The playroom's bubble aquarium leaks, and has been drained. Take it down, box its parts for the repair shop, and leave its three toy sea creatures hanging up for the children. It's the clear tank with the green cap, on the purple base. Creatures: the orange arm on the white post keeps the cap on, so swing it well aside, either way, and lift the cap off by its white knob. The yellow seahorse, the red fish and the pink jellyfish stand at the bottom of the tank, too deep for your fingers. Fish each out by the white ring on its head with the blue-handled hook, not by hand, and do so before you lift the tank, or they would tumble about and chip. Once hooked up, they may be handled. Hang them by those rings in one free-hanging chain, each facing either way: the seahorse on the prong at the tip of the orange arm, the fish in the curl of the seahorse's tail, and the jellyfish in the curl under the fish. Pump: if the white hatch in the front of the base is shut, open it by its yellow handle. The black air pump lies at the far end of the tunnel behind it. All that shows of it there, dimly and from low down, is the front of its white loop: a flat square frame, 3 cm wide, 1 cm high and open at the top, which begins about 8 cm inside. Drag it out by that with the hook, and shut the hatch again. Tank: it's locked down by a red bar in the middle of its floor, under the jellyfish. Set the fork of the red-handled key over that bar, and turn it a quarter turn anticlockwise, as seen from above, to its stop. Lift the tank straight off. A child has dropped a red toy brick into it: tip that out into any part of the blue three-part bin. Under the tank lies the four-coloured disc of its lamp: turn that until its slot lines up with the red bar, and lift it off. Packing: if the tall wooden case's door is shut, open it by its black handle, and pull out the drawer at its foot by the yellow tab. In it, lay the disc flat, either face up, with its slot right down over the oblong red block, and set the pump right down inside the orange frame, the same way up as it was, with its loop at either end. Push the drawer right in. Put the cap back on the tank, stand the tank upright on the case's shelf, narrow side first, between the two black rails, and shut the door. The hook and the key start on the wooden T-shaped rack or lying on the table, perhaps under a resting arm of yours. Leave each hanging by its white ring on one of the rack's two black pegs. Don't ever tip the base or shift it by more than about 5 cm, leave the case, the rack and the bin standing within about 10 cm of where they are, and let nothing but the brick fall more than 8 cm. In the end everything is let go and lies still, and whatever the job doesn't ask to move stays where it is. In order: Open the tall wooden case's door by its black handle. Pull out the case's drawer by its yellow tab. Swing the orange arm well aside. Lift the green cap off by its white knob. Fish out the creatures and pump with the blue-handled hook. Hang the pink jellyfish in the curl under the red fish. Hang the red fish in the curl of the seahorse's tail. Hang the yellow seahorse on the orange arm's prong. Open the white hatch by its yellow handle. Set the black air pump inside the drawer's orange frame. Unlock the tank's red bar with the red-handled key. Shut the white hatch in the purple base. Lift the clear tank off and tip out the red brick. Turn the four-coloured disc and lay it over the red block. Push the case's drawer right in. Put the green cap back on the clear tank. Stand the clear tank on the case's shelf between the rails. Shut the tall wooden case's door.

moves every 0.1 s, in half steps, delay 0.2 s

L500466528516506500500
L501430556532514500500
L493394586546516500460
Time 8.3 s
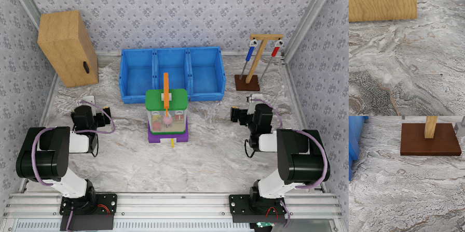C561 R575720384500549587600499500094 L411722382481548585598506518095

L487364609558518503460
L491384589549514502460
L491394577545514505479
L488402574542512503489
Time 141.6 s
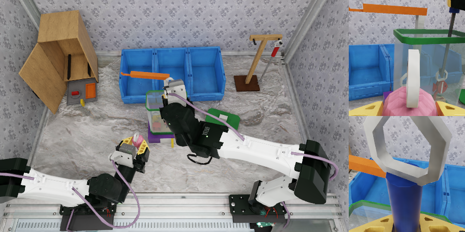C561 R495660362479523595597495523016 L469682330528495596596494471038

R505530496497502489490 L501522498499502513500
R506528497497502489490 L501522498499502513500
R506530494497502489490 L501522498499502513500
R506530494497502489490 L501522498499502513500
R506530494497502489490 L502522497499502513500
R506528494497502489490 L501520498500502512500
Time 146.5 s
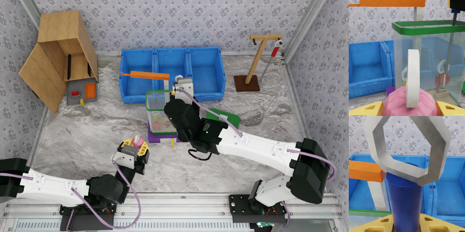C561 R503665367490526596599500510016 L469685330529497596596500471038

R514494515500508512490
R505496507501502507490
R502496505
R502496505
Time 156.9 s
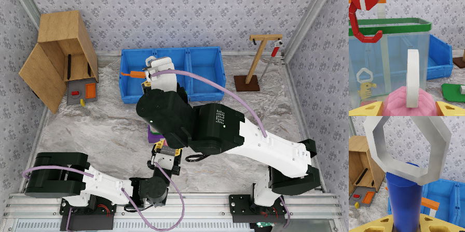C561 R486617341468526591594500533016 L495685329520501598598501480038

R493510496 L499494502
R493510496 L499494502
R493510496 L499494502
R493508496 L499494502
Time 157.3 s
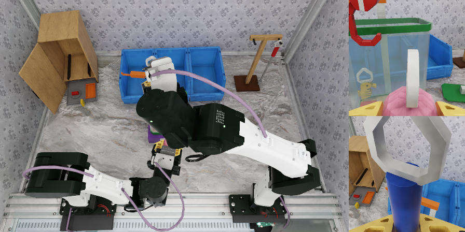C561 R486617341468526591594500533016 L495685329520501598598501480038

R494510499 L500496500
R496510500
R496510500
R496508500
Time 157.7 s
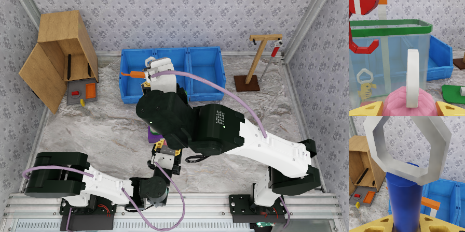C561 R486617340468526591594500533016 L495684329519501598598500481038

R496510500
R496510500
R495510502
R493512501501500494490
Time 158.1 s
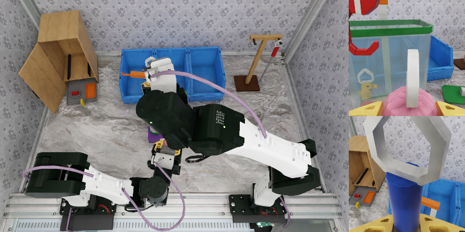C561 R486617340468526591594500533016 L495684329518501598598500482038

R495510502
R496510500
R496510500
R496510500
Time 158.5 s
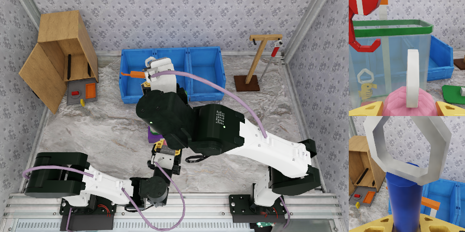C561 R486617340468526591594500533016 L495684329518501598598500482038

R495510502
R495510502
R496510500
R495510502
R495510502
R495510502
R496510500
R495510502
R496510500
R495510502
R495510502
R493512501
R493514501
R493510501
R496504500
R497502501
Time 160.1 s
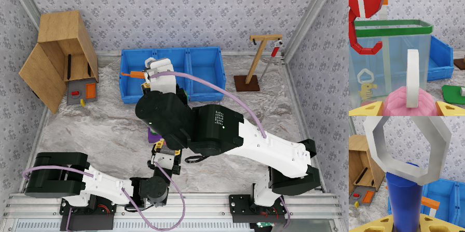C561 R486618340468526591594499533016 L495684329518501598598500482038

R496502500
R496502500
R496502500
R497502501
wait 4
R496502500
hold
hold
hold
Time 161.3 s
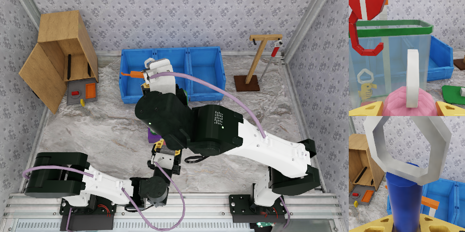C561 R485618340468526591594498533016 L495684329518501598598499482038

R497502501 L503504515500510504500
L506510531501520507500
L501508544501520507500
L498514540500520509500
L502518524499518511500
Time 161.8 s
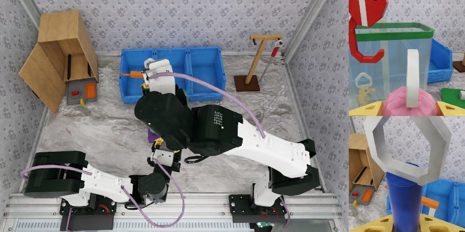C561 R485618340468526591594498533016 L495683332520500598598498480038

L500520516499516511500
L497522514499512511500
L489524515499508511500
L489522515499506511500
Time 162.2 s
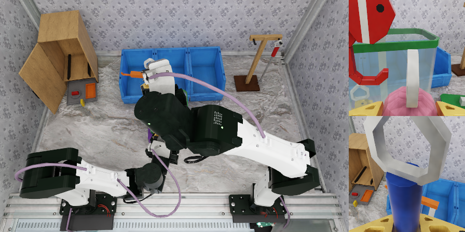C561 R485618340468526591594498533016 L494682338524500597597497476038

L489520512499506511500
L494514506501504507500
L498508499500502504500
L499508497499504506500
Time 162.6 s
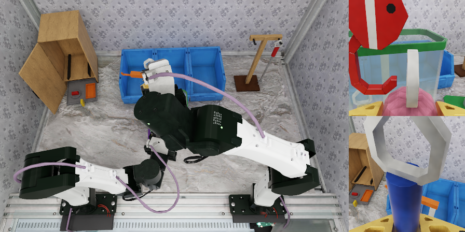C561 R485618340468526591594498533016 L493682340524499597597497476038

L499508497499504506500
L498510499501502507500
L499510497501504507500
L499510497501504507500
L499510497499504506500
L499510497499504506500
L499510497501504507500
L499510497501504507500
L499510497501504507500
L499510497499504506500
L499510497499504506500
L499510497499504506500
L500514496500504509500
L500518496500506512500
L499514497500504509500
L498510499500502504500
L498506499
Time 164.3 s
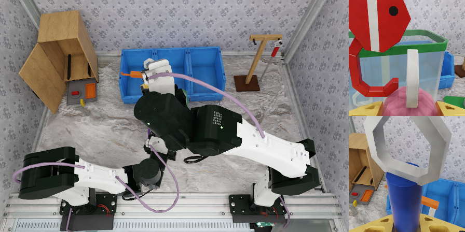C561 R485618340468526591594498533016 L493682340524499597597497476038

L498506499
L498506499
L499508497
L499508497
L499508497
L498506499
L498506499
L498506499
L498506499
L498506499
L498506499
L500506500
L500504500
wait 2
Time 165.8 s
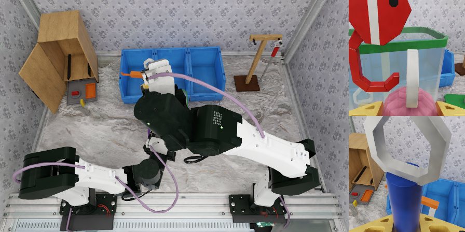C561 R485618340468526591594498533016 L493683340525500597597498475038

L487502502501492503500
L477502503501486503500
L469502506499480502500
L471502507499482502500
L471500507500480500500
L470502504500480500500
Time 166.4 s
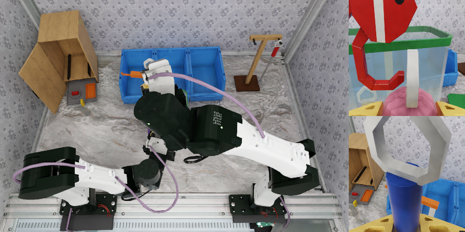C561 R485618340468526591594498533016 L491683340522500597597499478038

L468502505500478500500
L468502505500480500500
L477500503500486500500
L490500501500492500500
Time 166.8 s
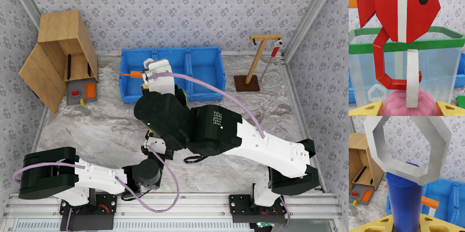C561 R485618340468526591594498533016 L489683341516500599599499484038

L493500501
L492498502500494500500
L492498502500494500500
L492498502500494500500
L493498501
L493498501
L493498501
L495498502
L495498502
L495498502
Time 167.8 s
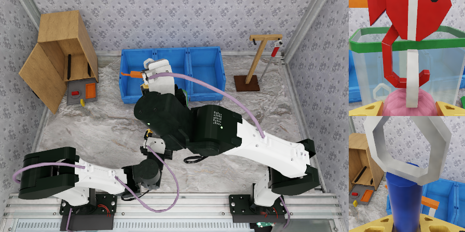C561 R485618340468526591594498533016 L488683341514500599599500486038

L496498503
L497498501
L496504500499498502500
L496510500500500504500
L496512500
L494518499500502509500
L496518500500504509500
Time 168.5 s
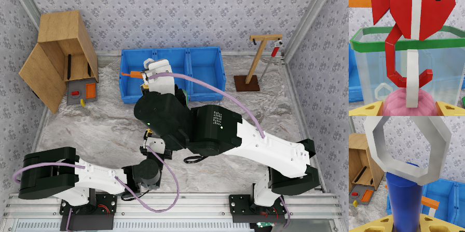C561 R485618340468526591594498533016 L487684341514500599599500486038

L497516501499504506500
L502508501
L503504502
L503504502499504502529
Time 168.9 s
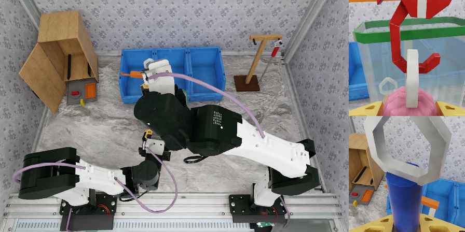C561 R485618340468526591594498533016 L486686341514501599599504486038

L503504502499504502529
L503504502499502502516
L503504502
L503506502
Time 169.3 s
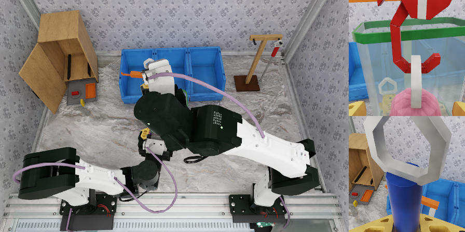C561 R485618340468526591594498533016 L486686341514501599599504486065

L503506502
L503506502
L503506502
L503504502
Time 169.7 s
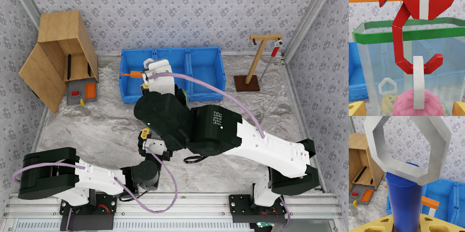C561 R485618340468526591594498533016 L486686341514501599599503486066

L502504501
L503504502
L503504502
L502502501
hold
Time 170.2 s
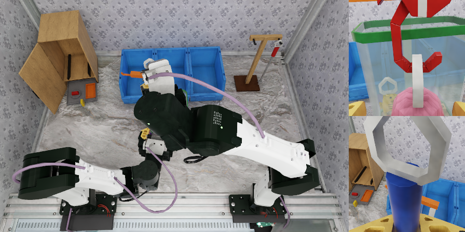C561 R485618340468526591594498533016 L486686341514502599599504486066

L502502501
hold
hold
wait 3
L487508474500498504500
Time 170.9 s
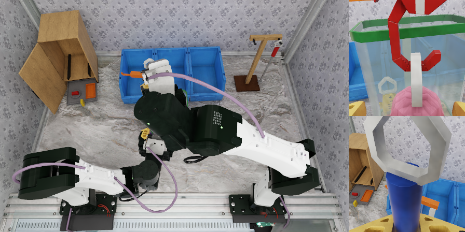C561 R485618340468526591594498533016 L486686341515502599599505485066

L474516449499494511500
L474516453499492511500
L489512446499506511500
L503508442499520513500
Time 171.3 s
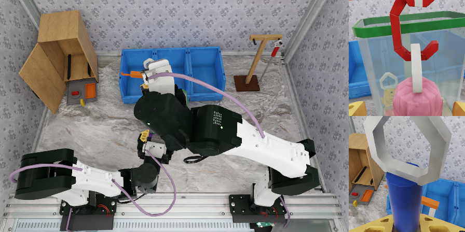C561 R485618340468526591594498533016 L485687337516503599598507484066

R490496497498494503490 L506498453498536512500
R481492494500490504490 L505488475497544510500
R476494493500476504490 L503480490493550508495
R474498492501466503490 L507482492494556510495
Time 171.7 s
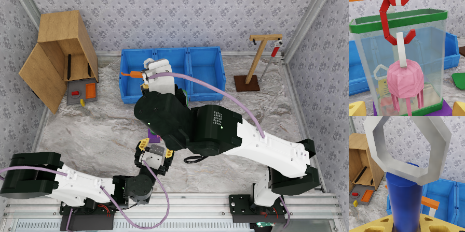C561 R485618340468526591594498534016 L485686329528504596595509472066

R483502490500456500490 L512476486495560509490
R499492490502454501490 L516474484495562509490
R507480488503454506490 L513466485497556505490
R504476484503456506490 L509456489499548502495
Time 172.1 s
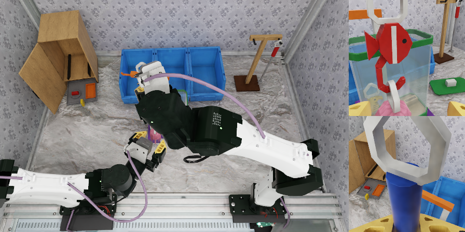C561 R481621340456528585588497547016 L483676330550503587587502450055

R498482483503460506490 L510444490499540497500
R494488483504458505490 L506442497501528494500
R495496481503456504490 L503448499502520492500
R496490482503462504490 L504462497501514494500
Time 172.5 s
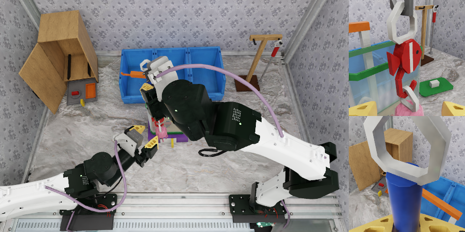C561 R482619339442527577579497561016 L480670331564502577577500436048

R498482478503460506490 L506474497503510495500
R499480474504454509490 L509478496505506496500
R502484476505450507490 L506478497505502496500
R504482472505448507490 L505476498506500494500
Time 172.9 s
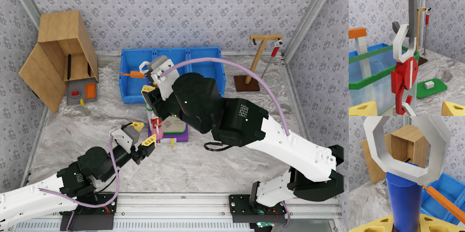C561 R482620339431529566568497573016 L479668332568503573573500432048

R502480469505446507490 L504476500506500494500
R499482465504444509490 L503476502506500494500
R500484463505444507490 L503476502506500494500
R500484463505442507490 L504476500506500494500
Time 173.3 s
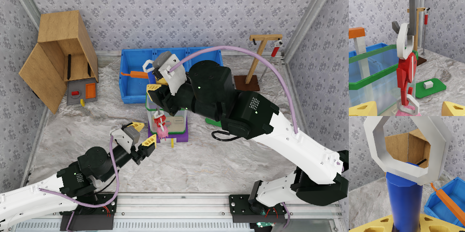C561 R483620340420529553554497584016 L479668332569503573573500431048

R502482467505448507490 L504476500506500494500
R506482473503454506490 L504476500506500494500
R503482474503462506490 L504476500506500494500
R501484478503470504490 L504476500506500494500
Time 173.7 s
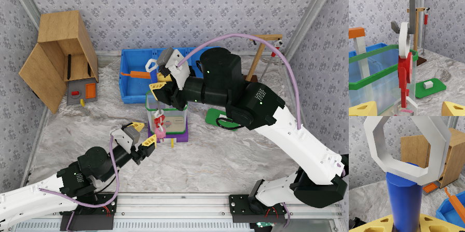C561 R484620340411528536537498593016 L479668332569503573573500431048

R500490484501476503490 L504476500506500494500
R499496486500480500490 L502476501504500493500
R501500487497488501490 L502478501503498495500
R500500484497492501490 L500478500503498495500
